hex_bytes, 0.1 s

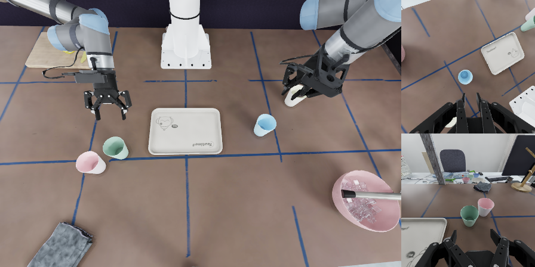R -298 579 306, 3 69 -72, -100 0 -5, 88. L 313 454 351, -13 99 7, -88 -14 45, 32. Camera 704, 4 91 41, 100 -5 0

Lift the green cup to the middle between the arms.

800800800800800800016800800800800800800A4C
